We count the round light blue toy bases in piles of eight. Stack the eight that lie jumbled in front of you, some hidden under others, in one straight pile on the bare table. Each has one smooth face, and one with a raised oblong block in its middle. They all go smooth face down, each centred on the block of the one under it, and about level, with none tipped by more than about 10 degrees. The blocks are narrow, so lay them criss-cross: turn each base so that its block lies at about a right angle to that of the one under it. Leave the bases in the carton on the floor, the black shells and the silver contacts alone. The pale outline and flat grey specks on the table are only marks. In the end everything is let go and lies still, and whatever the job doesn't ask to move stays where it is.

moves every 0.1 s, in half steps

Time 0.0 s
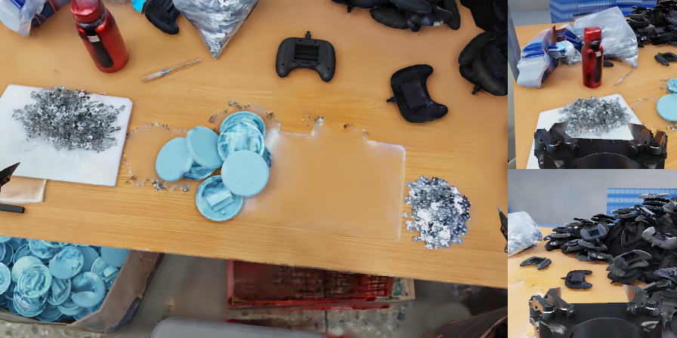C572 R612745315473530592596500528088e583763181 L396747336539559570588497453089e359703194

L505500503500502500500e499500504
L521498512503508504500e491498520
L543494525503516508500e485494539
L567490532504526509500e479488561
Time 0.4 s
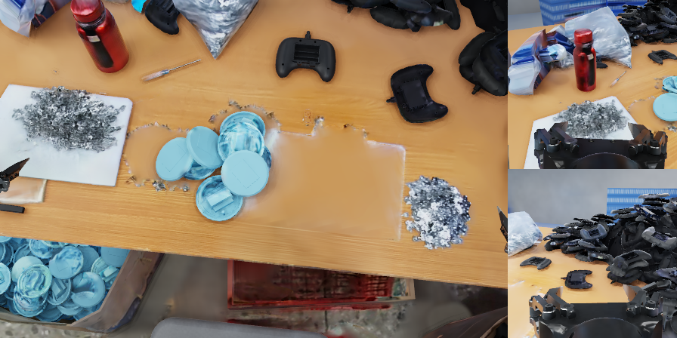C572 R612745315473530592596500528088e583763181 L402747339543560568584501446089e357702200

L587488539506534513500e476484580
L601490542509540517500e477480594
L619490539510546521500e481472607
L631490535511550524500e488466620
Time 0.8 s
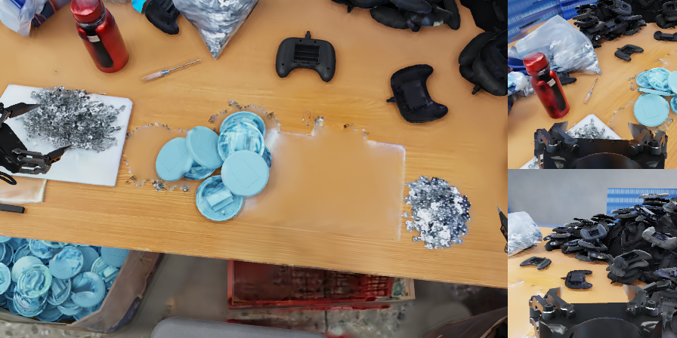C572 R612745315473530592596500528088e583763181 L424745347554562557562516423089e354697220

L639492527513554526500e498458631
L643496516514556530500e509450635
L643504506512560532500e522444640
L640506497512562534500e538434639
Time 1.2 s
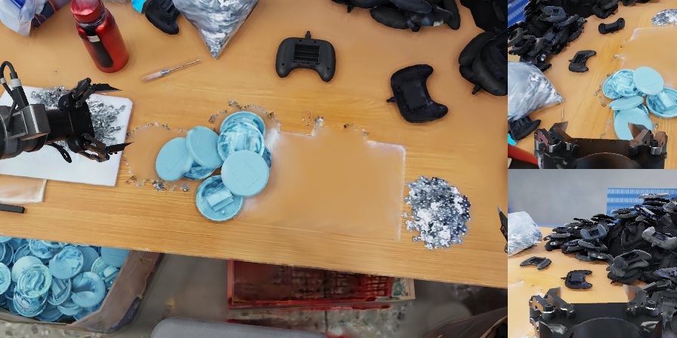C572 R612745315473530592596500528088e583763181 L453745350559571538520534408089e356687248

L626514489513560538500e551430633
L618520480514560540500e564428625
L605522474514558540500e576428612
L589524473514556542500e584428600
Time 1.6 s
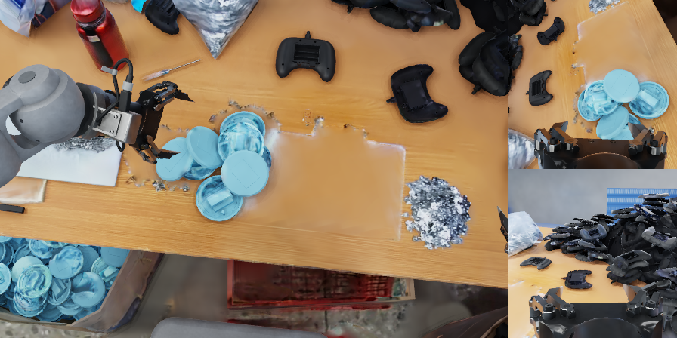C572 R612745315473530592596500528088e583763181 L476749345549584522468541415089e370672272

L573526474514554542500e589430585
L559526479514550540500e591434573
L546524483513544536500e588442557
L534520486512538532500e581448544
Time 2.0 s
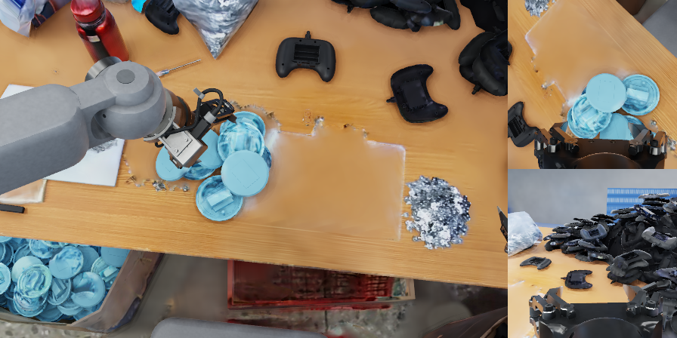C572 R612745315473530592596500528088e583763181 L487754341533593516434535434089e386661286

L523516490512532530500e573456533
L517512493509524525500e562466525
L511508496505518517500e546476516
L504506499504510511500e528486509
